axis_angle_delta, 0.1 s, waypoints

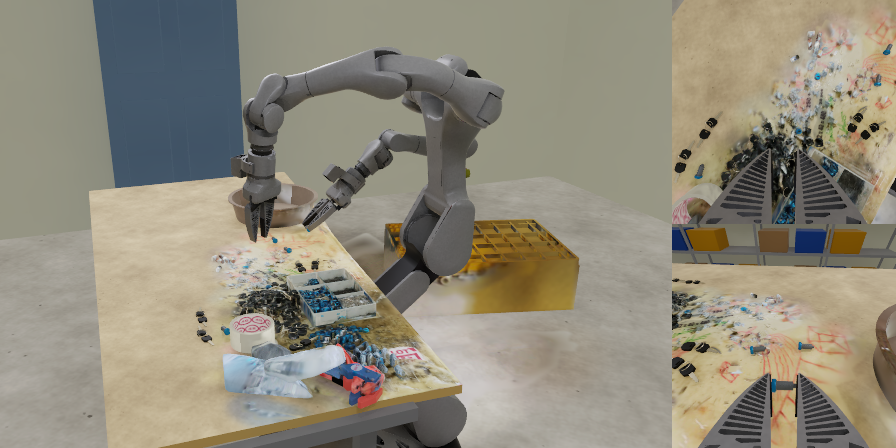R 343 -263 61, 76 7 -64, 9 -100 0, 32. L 594 84 184, 3 -16 -99, -86 -51 6, 29. Camera 960 1686 808, -32 -88 -34, -94 34 0

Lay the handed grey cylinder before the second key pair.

right position: 4.2 2.7 0.0; rotation: 0.44 -0.85 0.29 5.2; gripper: 2.5
left position: 0.1 0.1 0.1; rotation: -0.22 -0.65 -0.73 0.3; gripper: 3.0
